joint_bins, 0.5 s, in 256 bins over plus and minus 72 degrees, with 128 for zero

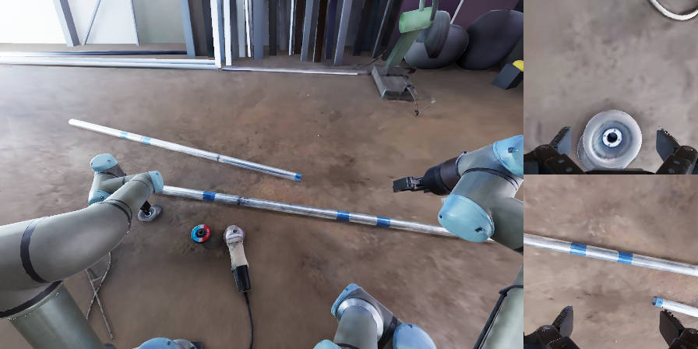R joints 44 -128 111 -95 -71 -40, 367 -392 430, 47 -1 -88, 3 100 1, 87. L joints 103 -66 99 -124 -91 31, 554 592 87, 0 0 -100, 29 96 0, 88. Camera -41 66 971, 67 -3 -74, -4 -100 0

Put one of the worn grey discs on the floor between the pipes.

128 128 128 128 128 128 253 128 130 130 125 128 128 255
